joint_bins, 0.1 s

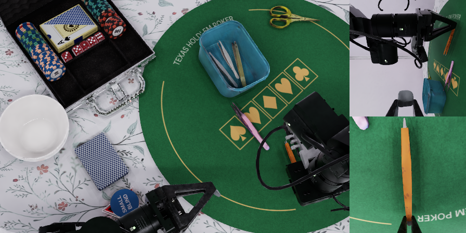R joints 35 88 44 -47 -1 18, 185 -270 26, -1 0 -100, 28 -96 -1, 6. L joints -78 119 44 75 -17 90, 155 -80 137, 50 -87 0, 0 0 -100, 17. Camera -16 6 879, 36 -5 -93, -1 -100 5

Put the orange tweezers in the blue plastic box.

128 129 133 125 128 115 6 128 128 128 128 128 128 41
